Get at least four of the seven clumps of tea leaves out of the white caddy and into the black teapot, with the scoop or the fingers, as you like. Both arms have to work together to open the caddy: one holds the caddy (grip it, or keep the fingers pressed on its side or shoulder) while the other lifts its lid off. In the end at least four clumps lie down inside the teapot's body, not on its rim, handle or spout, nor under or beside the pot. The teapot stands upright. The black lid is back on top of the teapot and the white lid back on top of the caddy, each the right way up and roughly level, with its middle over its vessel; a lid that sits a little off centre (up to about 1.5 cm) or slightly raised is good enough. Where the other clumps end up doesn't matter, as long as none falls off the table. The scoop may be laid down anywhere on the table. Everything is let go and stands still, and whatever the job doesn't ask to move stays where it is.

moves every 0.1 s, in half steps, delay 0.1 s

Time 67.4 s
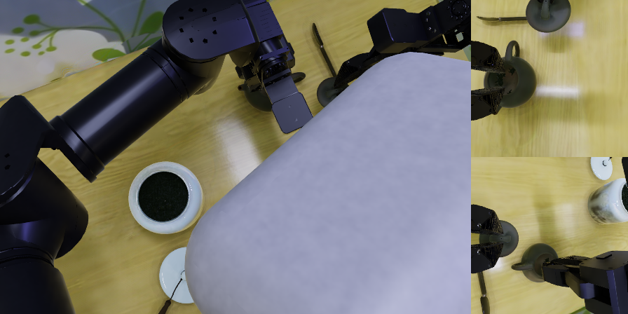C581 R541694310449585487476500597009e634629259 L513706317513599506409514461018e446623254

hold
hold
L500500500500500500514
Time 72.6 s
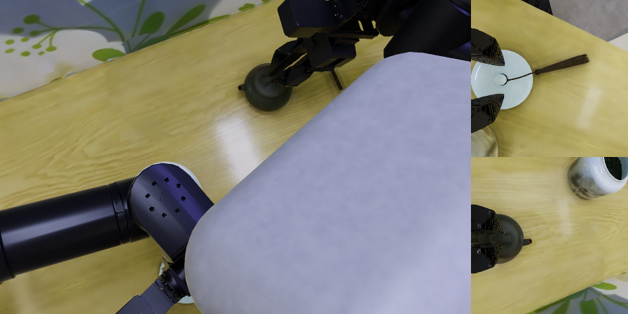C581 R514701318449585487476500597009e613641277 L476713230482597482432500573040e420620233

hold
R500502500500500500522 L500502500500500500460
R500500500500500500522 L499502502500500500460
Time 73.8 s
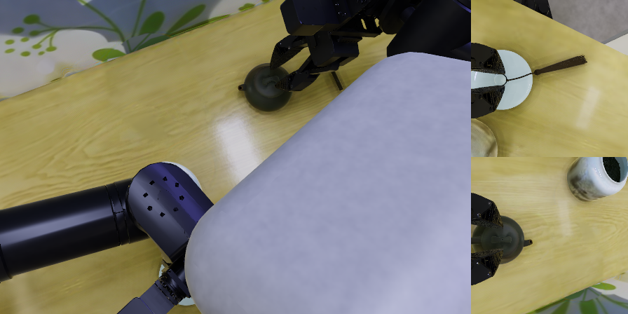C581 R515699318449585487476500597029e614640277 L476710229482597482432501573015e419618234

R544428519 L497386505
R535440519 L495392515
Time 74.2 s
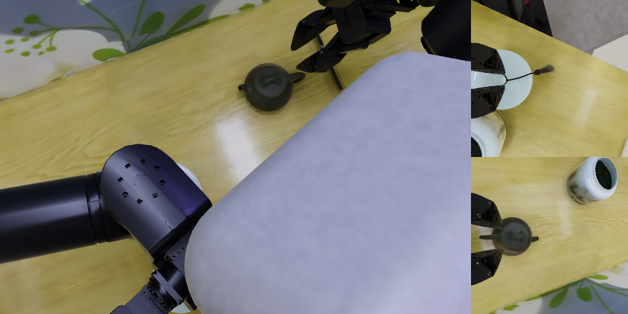C581 R523686322449585487476500597029e620635279 L476689230482597481432502573015e415606237

R505492503 L482454569
L475476601
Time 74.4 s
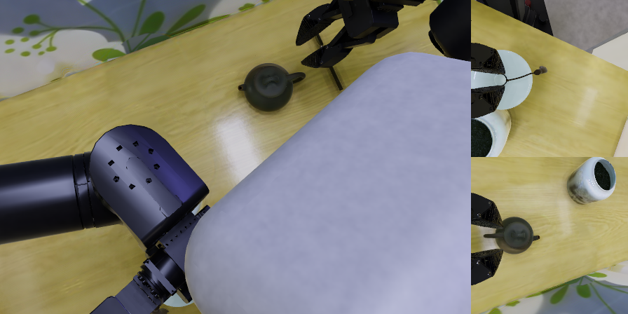C581 R524684323448585488476500597029e621634279 L475683234482597481432501573015e415598241

L472490622
L472500622
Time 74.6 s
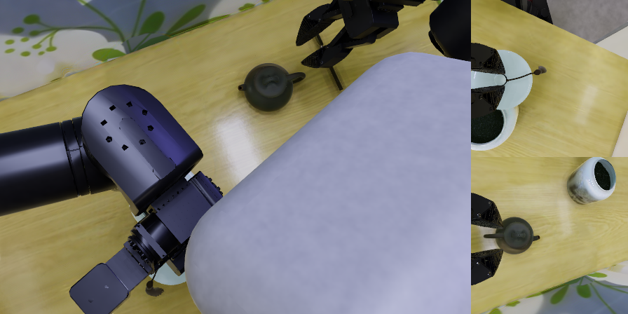C581 R524684323449585488476500597029e621634279 L472682244482597482432501574015e416594244

L476504610
L486520571
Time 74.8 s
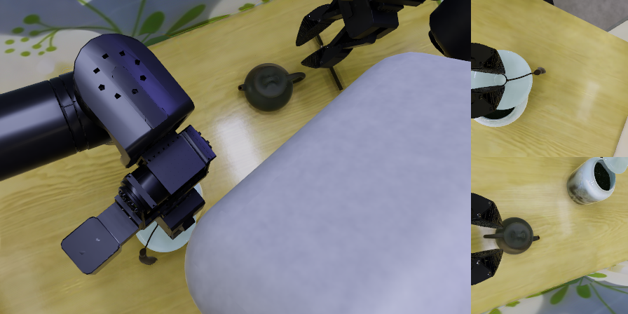C581 R524684322448585488476500597029e621634279 L469682256482597482432501574015e418593247

L497536534
L504534506
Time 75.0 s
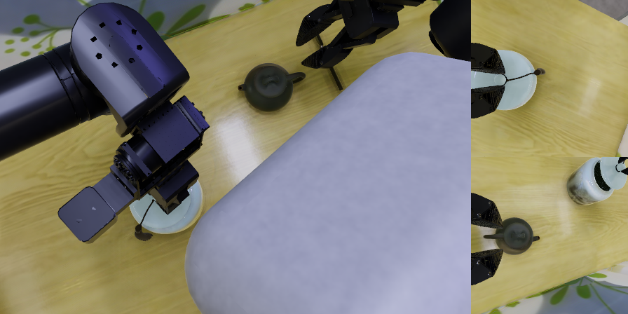C581 R524684322449585487476500597029e621634279 L467684263481597483432499573015e421595249

L504524502e510506507
L504512500e505494507
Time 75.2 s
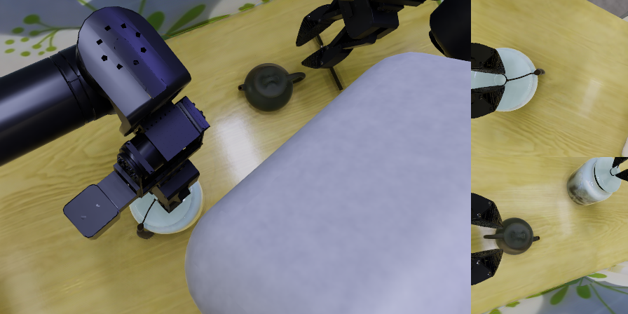C581 R524684322449585487476500597029e621634279 L467688263481597483432500573015e421597249

hold
hold
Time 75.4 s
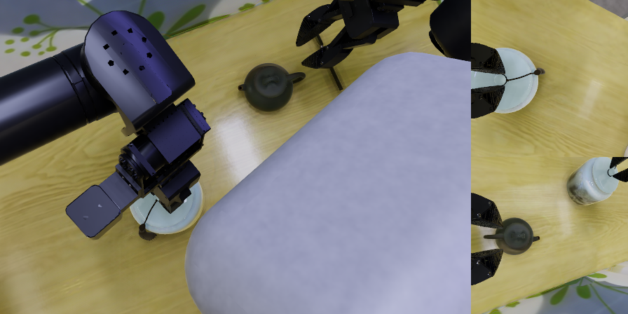C581 R524684322449585487476500597029e621634279 L468689263482597482432500573015e422597250

hold
L501498503500500500526
L501498503500500500526
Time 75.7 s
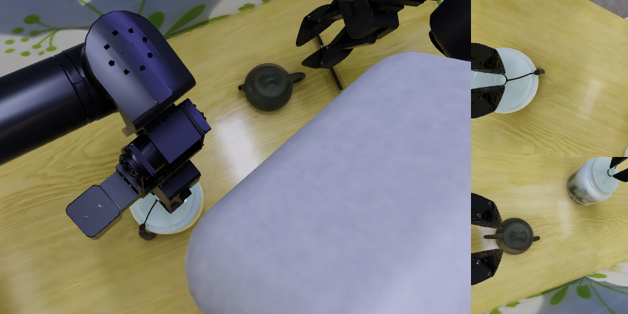C581 R524684322449585487476500597029e621634279 L468689263482597482432500573016e422597250

L500500500500500500522
L500500500500500500508
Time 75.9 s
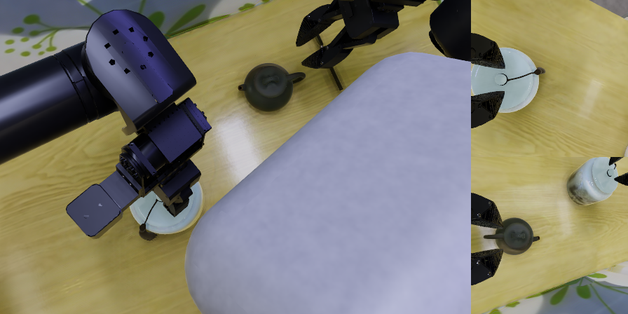C581 R524684322449585487476500597029e621634279 L468688263482597483432500573035e422597250

hold
hold
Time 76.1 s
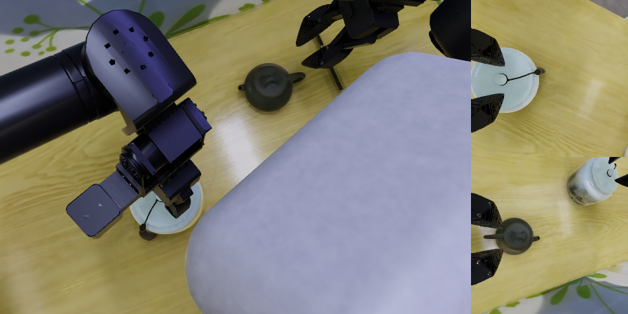C581 R524684322449585487476500597029e621634279 L468688263482597483432500573039e422597250

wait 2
L505476504
L509452509
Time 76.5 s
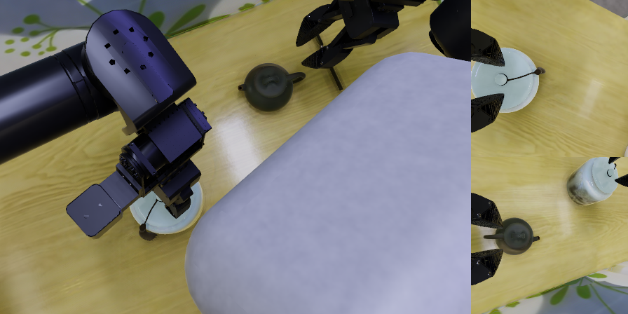C581 R524684322449585487476500597029e621634279 L468688263482597482432501573039e422596250

L508436515
L508432515
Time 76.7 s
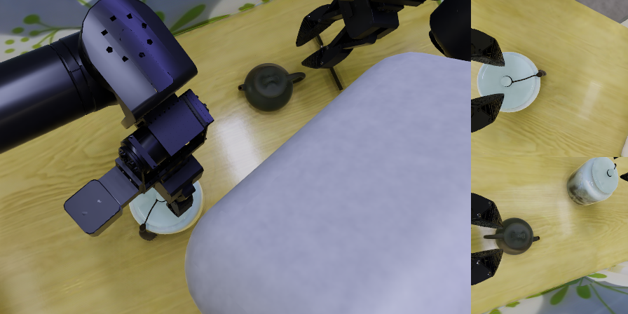C581 R524684322449585487476500597029e621634279 L469682264482597482431501573039e422591252

L505444513
L501458512e509446509
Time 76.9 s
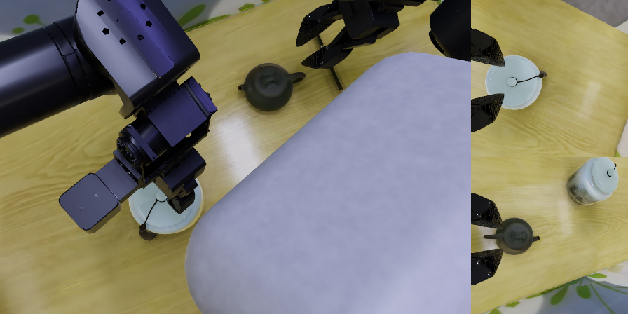C581 R524684322449585487476500597029e621634279 L470675265482597482432501573039e423585253

L499478506e506466505
L497492505
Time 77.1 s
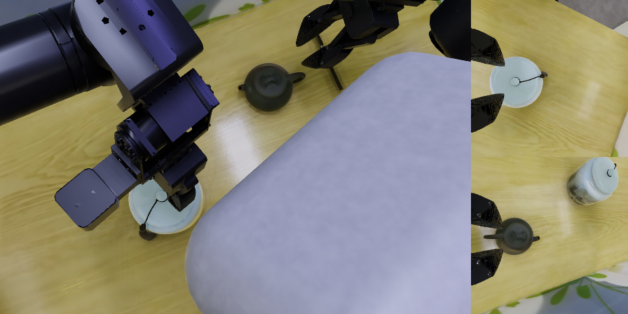C581 R524684322449585487476500597029e621634279 L471672265482597482432501573039e423581253

hold
hold
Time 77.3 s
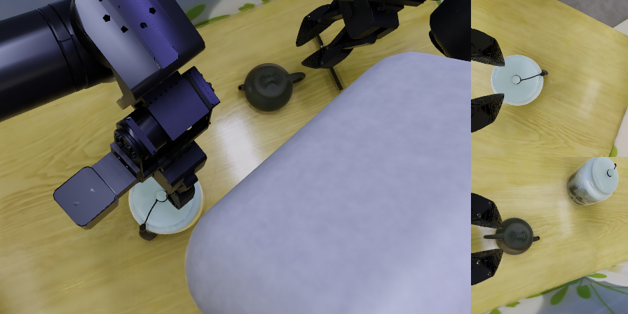C581 R524684322449585487476500597029e621634279 L471671266482597482432500573039e423580254

hold
hold
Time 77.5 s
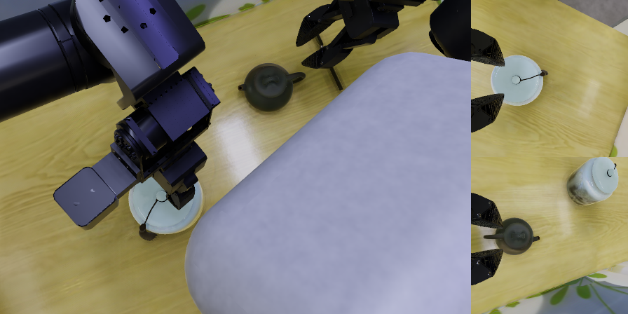C581 R524684322449585487476500597029e621634279 L471672266482597482432500573039e423580254

hold
hold
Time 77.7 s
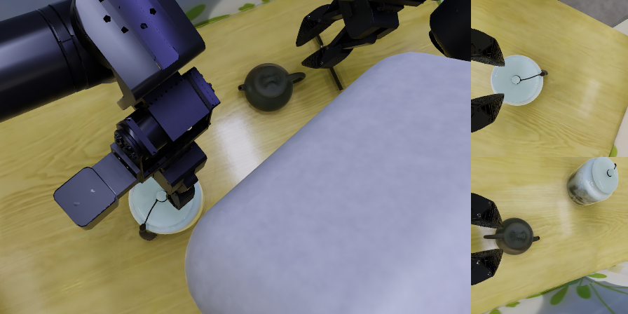C581 R524684322449585487476500597029e621634279 L471672266482597483432500573039e423580254

hold
hold
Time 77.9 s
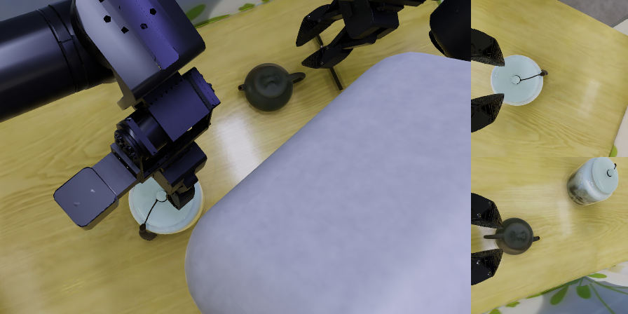C581 R524684322449585487476500597029e621634279 L471672266482597483432500573039e423580254

hold
hold
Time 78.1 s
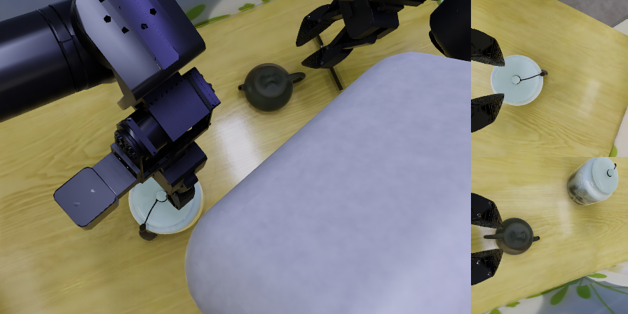C581 R524684322449585487476500597029e621634279 L471672266482597483432500573039e423580254

hold
hold
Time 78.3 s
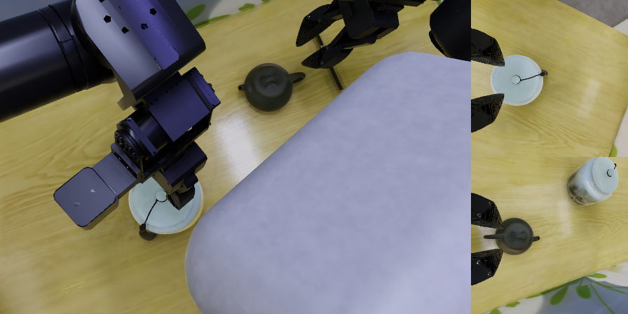C581 R524684322449585487476500597029e621634279 L471672266482597483432500573039e423580254

done
